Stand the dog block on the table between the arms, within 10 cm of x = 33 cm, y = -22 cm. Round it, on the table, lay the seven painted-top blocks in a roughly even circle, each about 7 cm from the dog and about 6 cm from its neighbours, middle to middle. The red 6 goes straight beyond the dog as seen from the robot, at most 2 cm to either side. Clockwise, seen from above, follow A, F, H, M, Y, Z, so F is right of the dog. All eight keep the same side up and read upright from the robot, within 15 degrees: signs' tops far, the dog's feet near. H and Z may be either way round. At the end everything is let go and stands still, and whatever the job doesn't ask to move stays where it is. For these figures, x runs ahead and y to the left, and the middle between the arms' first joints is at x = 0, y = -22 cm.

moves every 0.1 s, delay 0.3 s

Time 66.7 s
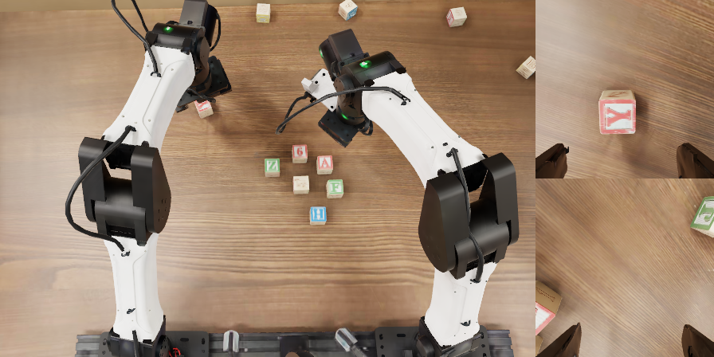C572 R539706347508598520577481561061 L463707361494598521592497540064

R535495542520569509500 L496518501
R535496539521566510500 L500524501497499500500
R534496539522564510500 L500528502497499500500
R531495534520556509500 L500529501496499500500
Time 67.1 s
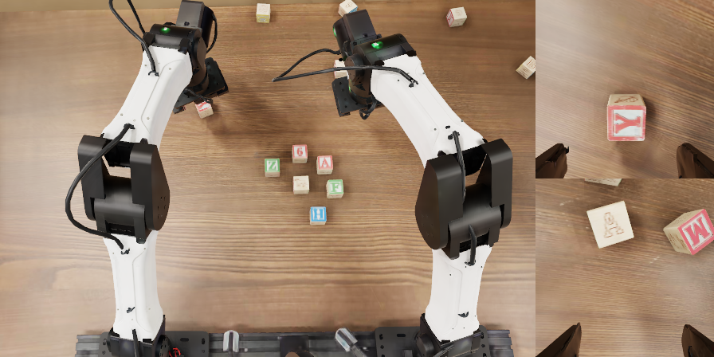C572 R547706358517595526598482499061 L461710361493598519591498542064

R528495529518549508500 L500525504
R520498517513535505500 L502514504500500500495
R514500508508525504500 L504506504501500499495
R510498504505516502500 L504501503
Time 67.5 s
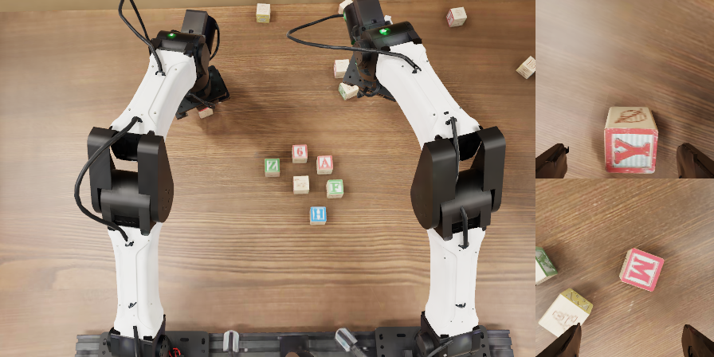C572 R554708369525592531584495446061 L461720361492599514591501542064

R508496505504510501500 L504500503
R508494505504507500500 L504500504
R508493504503506499500 L504500503
R508493504503505499500 L504500504
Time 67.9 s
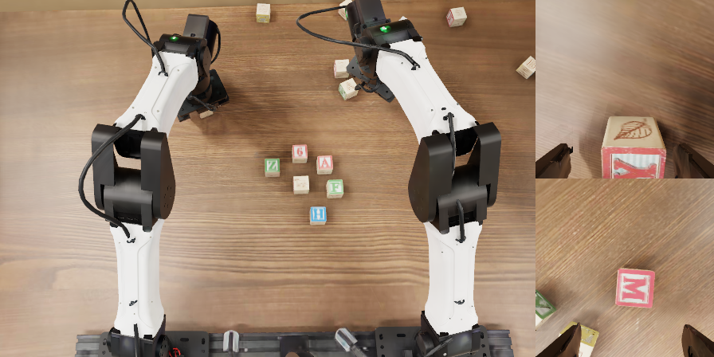C572 R555709370528591530574500433061 L461721361492599513591501542059

R508493504503504499500 L504500503
R508495503502503499500 L503500501
R506496503 L503500501
R504496502 L502499500
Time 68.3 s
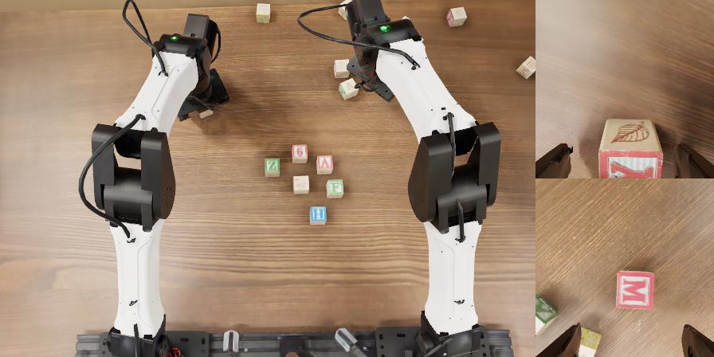C572 R556709370529591531572500431061 L461721362493599514591501542059

R502498501
hold
hold
L501500500500500500460
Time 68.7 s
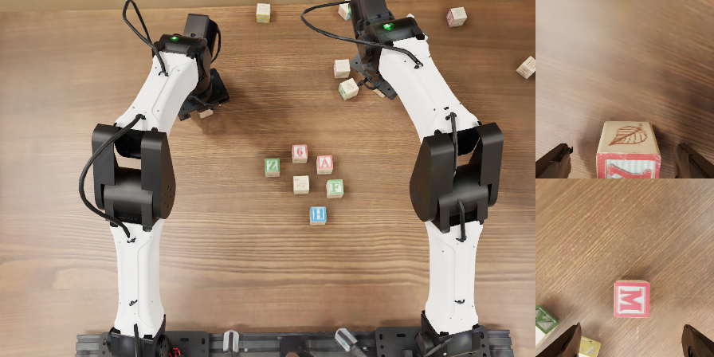C572 R558708371530590531571501429061 L461721362493599514591500542059

L500499500500500500460
L500499500500500500462
L500500500500500500471
L500499500500500500471
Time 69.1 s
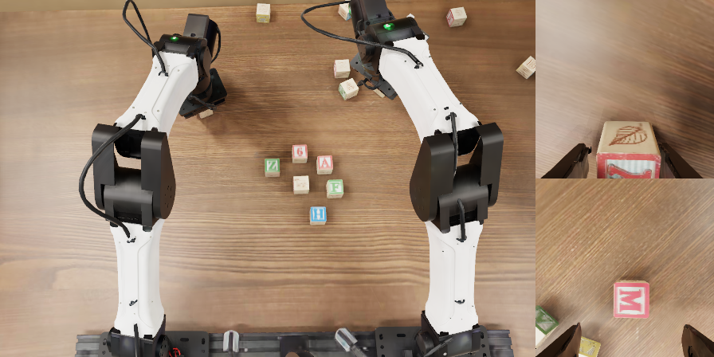C572 R558708371530590531571501429061 L461721362493599514591500542030

L500499500500500500471
L500492500501500500490
L500485500502500500490
L503473497504502500490
L505461495505504499490
L512450487507513499490
L519445480508523499490
L528453466506538500490
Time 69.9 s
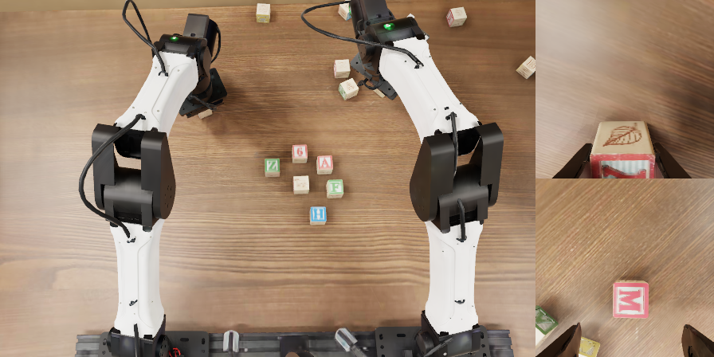C572 R558708371530590531571501429061 L461720363494599516591499542030

L535464458504549502490
L538478448501558504490
L541486446501564505490
L541491444502568504490
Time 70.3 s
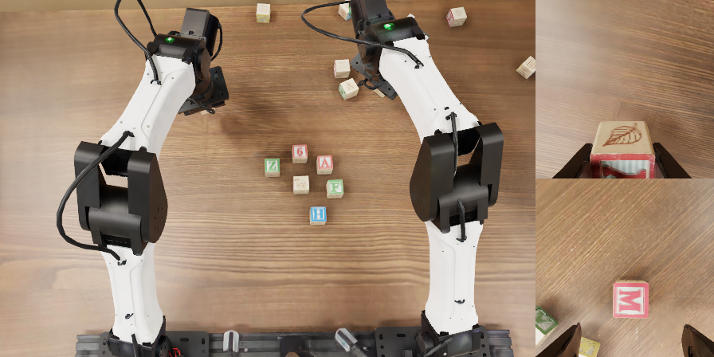C572 R558708371530590531571501429061 L468706354499597522599497516030

L540493444504570504490
L540495443505572503490
L540497443506572502490
R502502501 L538503447506569501490
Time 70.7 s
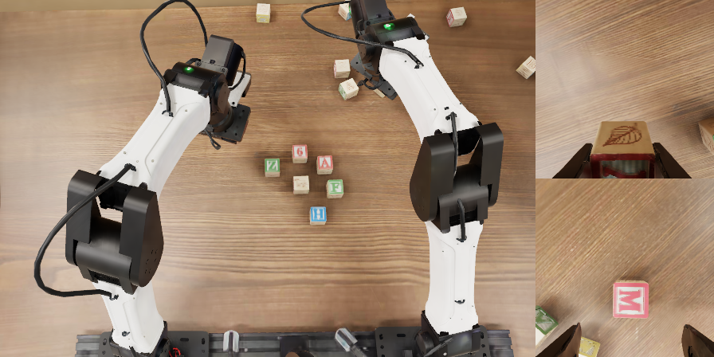C572 R558708371530590531571501429061 L481704337509598519589501455030

R504505502 L534509450505565500490
R505513502499500501500 L526521458501553501490
R505521502498500501500 L518531464497542502490
R504531502496501501500 L510532476496528502490
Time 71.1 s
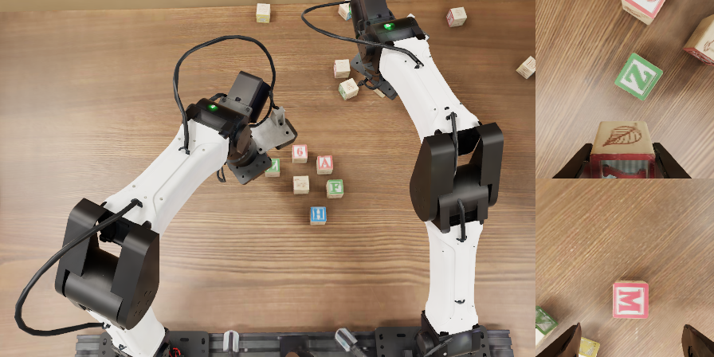C572 R558708371530590531570501429061 L493707320518597513541505409030

R504538500495501500500 L504534483494517503490
R503535503497501500500 L501528487494510502490
R502527505 L501522490495507501490
R500519502 L500514493496505501490
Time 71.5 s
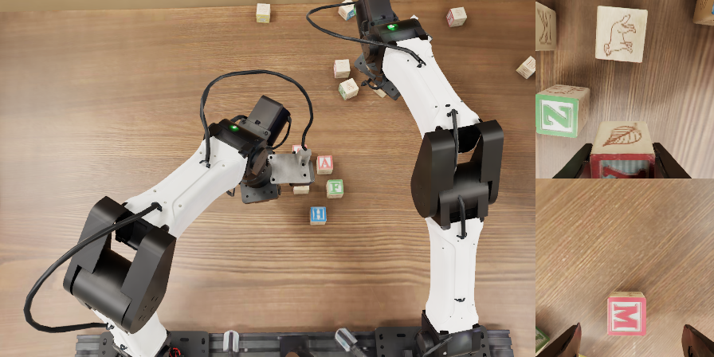C572 R561714372531591529570499428061 L498715314519598505510503401030

R499514500498500500500 L499510495497503501490
R498510499 L499506496498503500490
R498508499 L500503497
R498505499 L500502497
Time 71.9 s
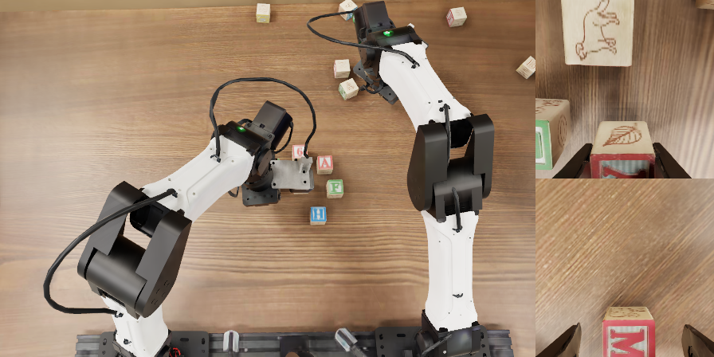C572 R561719374531591528569499428061 L497720313517599501507500400030

R498504499 L500502496
R498504499 L500501496
R498504499 L500502496
R498503499 L501501497
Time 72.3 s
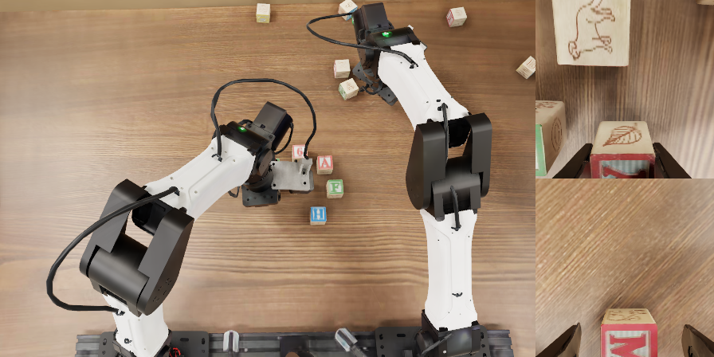C572 R561721374531591528569498428061 L497721313517599501507500400030

R499502500 L500501497
L500502497
L499502497
L499502497
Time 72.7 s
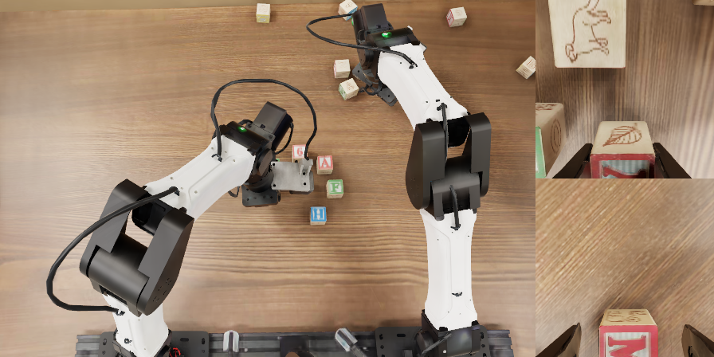C572 R561721373531591527569498428061 L498720313518598500505500400030

L499502498
hold
hold
hold
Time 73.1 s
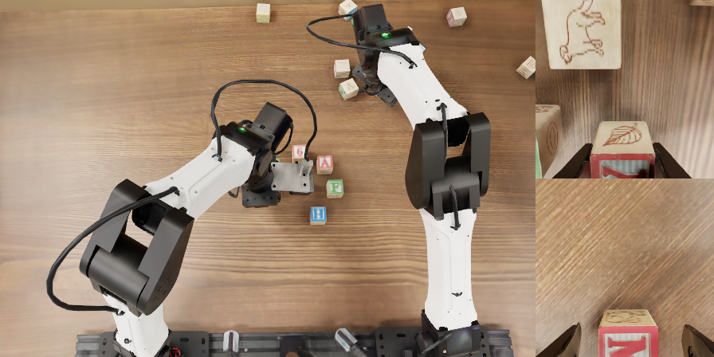C572 R561722374531591527569498428061 L498721312518598500504499400030

R500500500500500500460 L500500499500499501517
R500500500500500500460 L500500500500499501517
R500500500500500500460 L499500500500499501515
R500500500500500500471
R500500500500500500471
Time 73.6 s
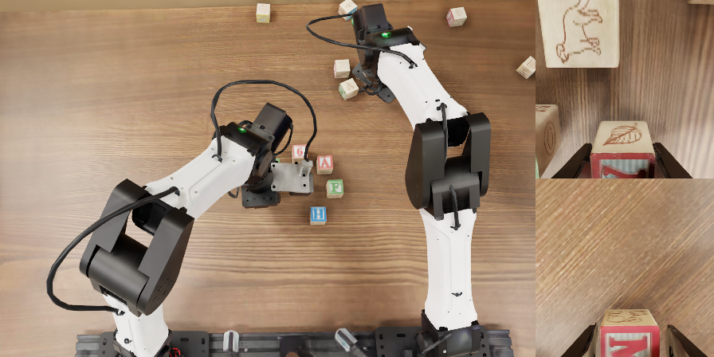C572 R561721374531591527569498428029 L498721312518598500504499400045

R500500500500500500471
R500493500501500500490 L499493500501500500500
R500486500502500500490 L499486501503500499500
R497474497504498501490 L495476500505499498500
R495463495505497502490 L491466500507497497500
R488451486505489503490 L478454499508493497500
R480442481505482503490 L467449499509488497500
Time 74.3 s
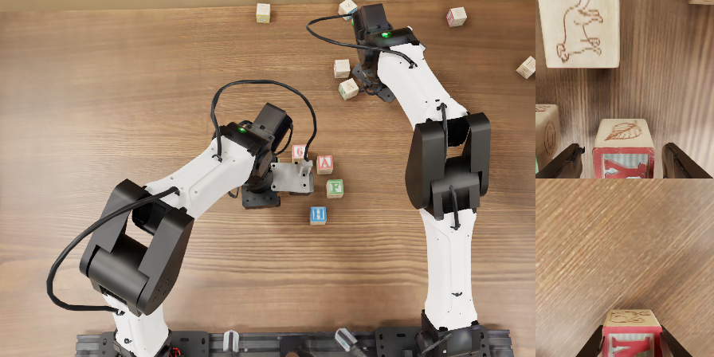C572 R561721374531591527569498428029 L497720312518598500505499400046

R468445469503469503490 L446452497508480499506
R458454459500458502490 L432457495507474500506
R452469446496448501490 L422467492504468502509
R450479441495442500490 L417475491502464502506
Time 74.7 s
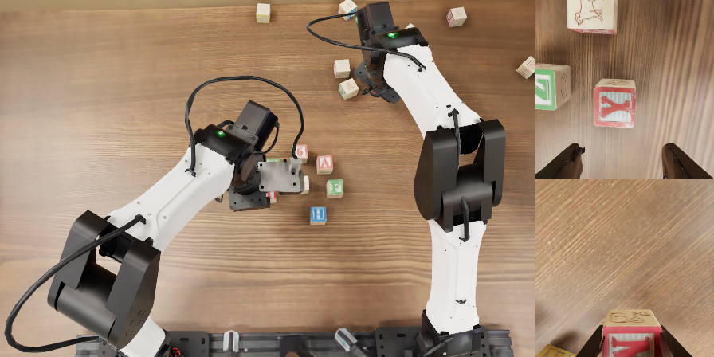C572 R558710368525591532578501438029 L489707309520598508514505401049

R448485438497438500490 L417484490501461503509
R448487438499436501490 L419488489501460503507
R447488437501434501490 L430492489501464503500
R447490436503433502490 L440494490501469503500
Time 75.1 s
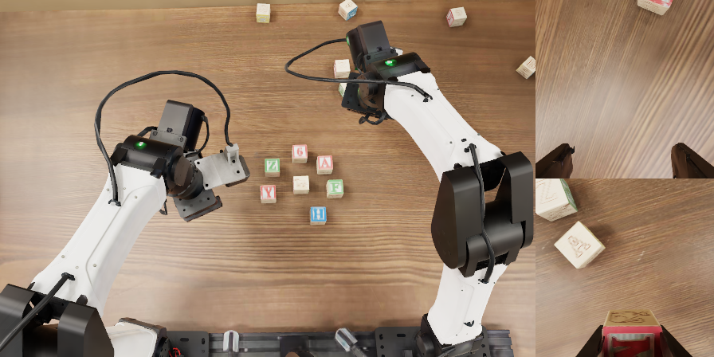C572 R544705350506594534599499486029 L462699306514598515550506414060

R447493435505432503490 L461497495500479501500
R447496434507431504490 L476500499499486500500
R448502434508431505490 L488499501500493500500
R449507434509431507490 L493499500500496500500
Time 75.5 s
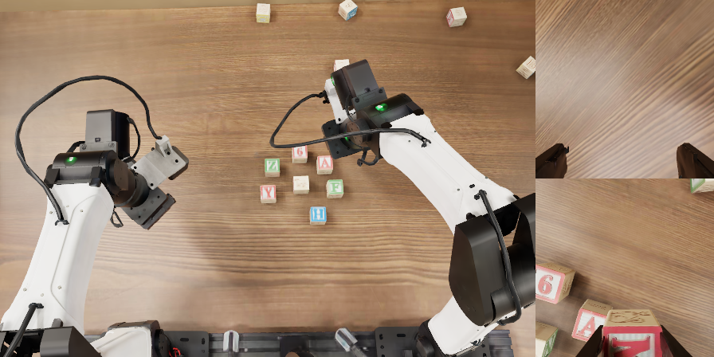C572 R529705331484594529587500549029 L442698304506598518577507436064

R456520437505437507490 L495497500
R462530441502443506490 L495497500
R472530454500456505490 L495497500
R481531463498467503490 L495497500
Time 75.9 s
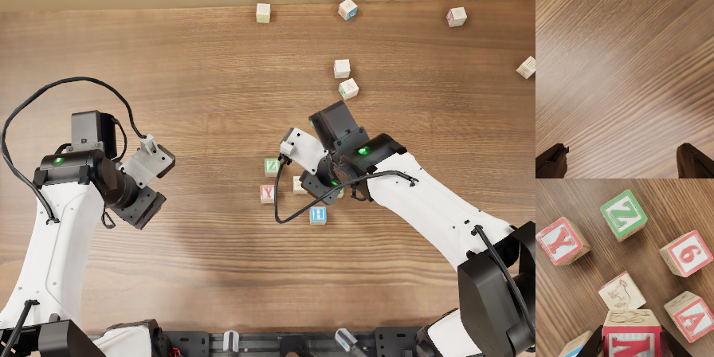C572 R514709312465592516538499593029 L441698304506598517579505439064

R490525475497480502490 L497497500
R494519483497488502490 L498497501
R497512490498494501490 L499497501
R499507493498497501490 L499497501
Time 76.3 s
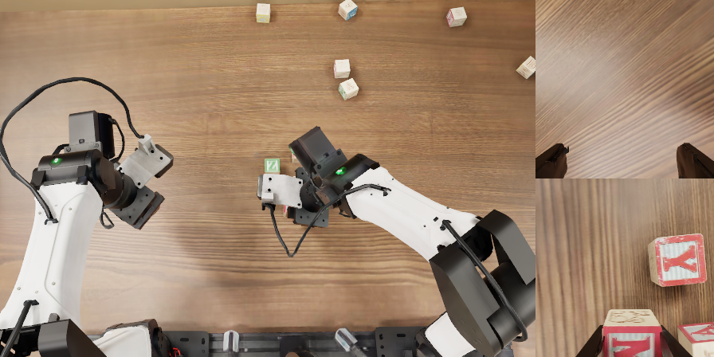C572 R507718303460592501502500600029 L440698304506598517580505441064

R499503493 L499497501
R499502494 L499497501
R499501494 L499497501
R498501494 L500497502
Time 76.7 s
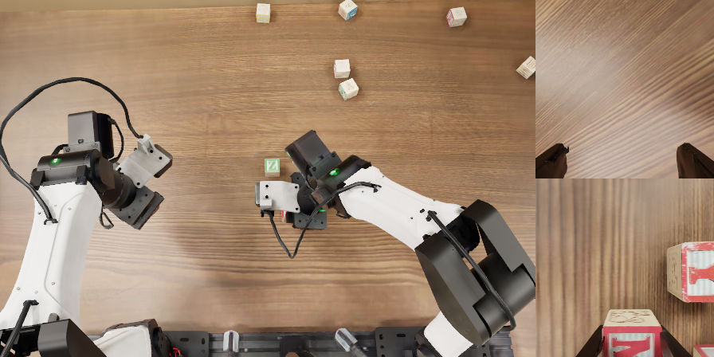C572 R507721302461592499499500600029 L440698304506598517580505441064

R498501494 L500497501
R499501494 L500498501
R499501494 L500498501
R500502494
R500500496
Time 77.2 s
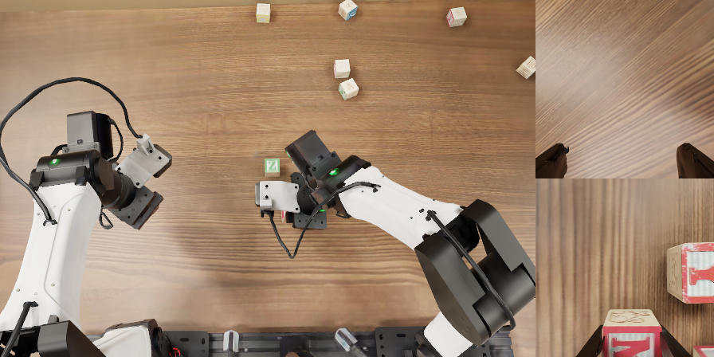C572 R506721302460592499498500600029 L440698304506598518581506441064

R500500497
R500500497
R500500497
R500500497500500500525
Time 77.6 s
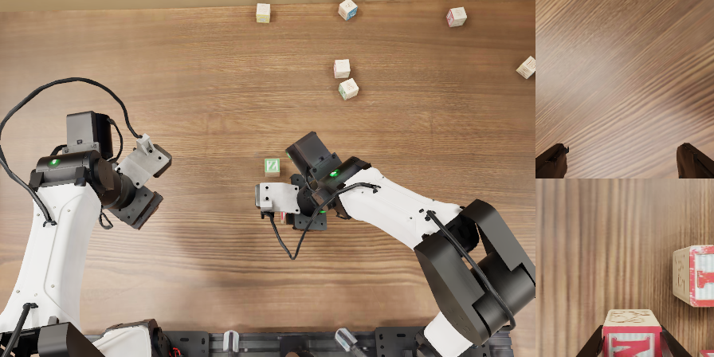C572 R506721302459591498498501600029 L440698304506598518581506441064

R501500497500500500525
R500499498500500500521
R498496504
R498495505
R498495505
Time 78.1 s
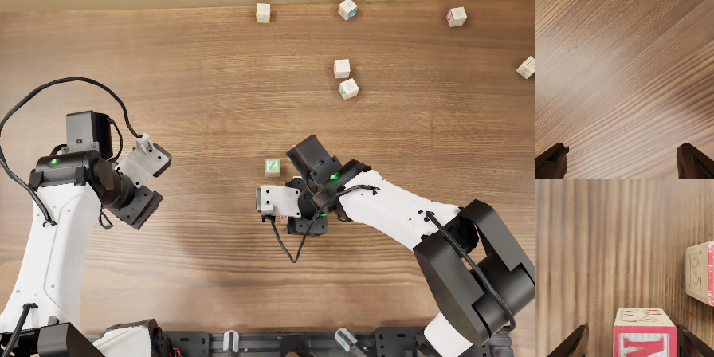C572 R507723300460591496497503600053 L439698304505598518581506441064

R499489505503500501500
R499483505504500502500
R504475505505502503500
R508470504505503503500
R521466504505507502500
R533466505505510500500
R551468507503518498510
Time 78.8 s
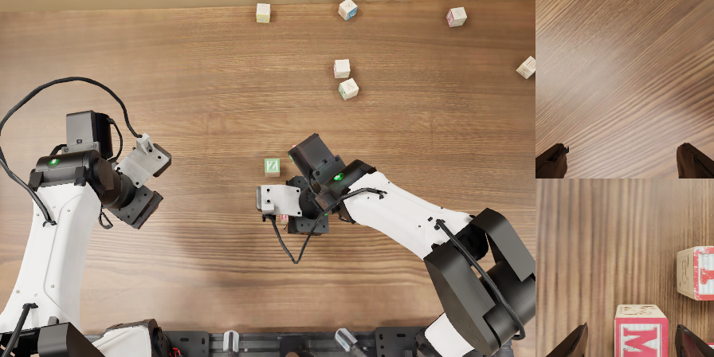C572 R507716300457590500497498600053 L439698304505598518581506441064

R563471508502523496510
R575480510500529493505
R580486511499533492500
R584493511497536492500
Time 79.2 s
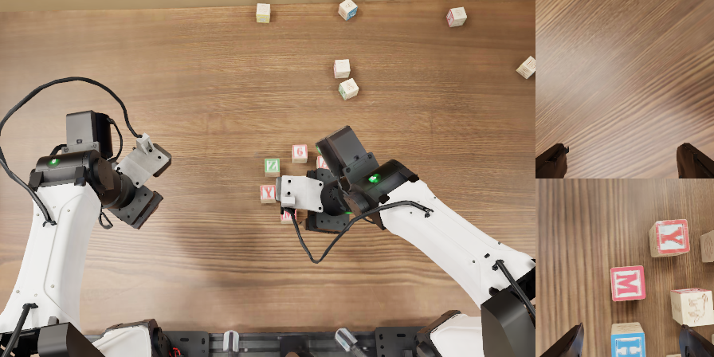C572 R519703301456589510511494599062 L439698304505598518581506441064

R585495510496538492500
R582495512497537492500
R580493514498536492500
R569498513496531493500
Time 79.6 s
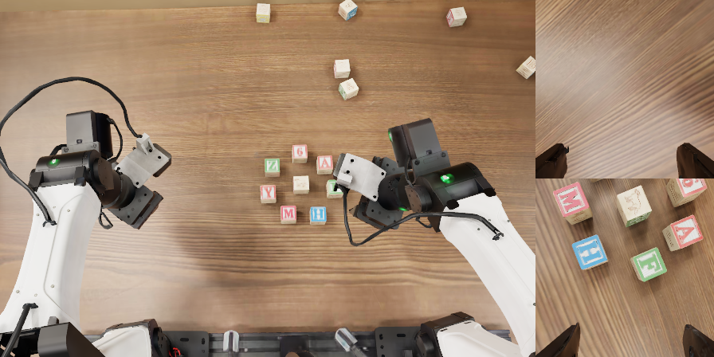C572 R545697305467592523546494589062 L439698304505598518581506441064

R560502512495527494500
R539507507494519496500
R525511501494512497500
R514507501496507498500
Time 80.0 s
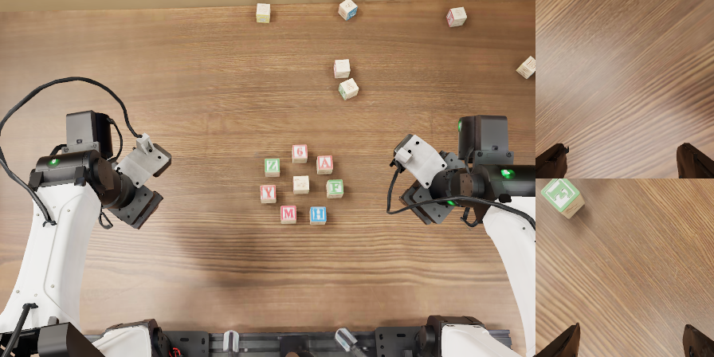C572 R567696309481594529572493569062 L439698304505598518581506441064

R511505501497505498500
R509505501497505498500
R509504501497505498500
R509504501497504498500
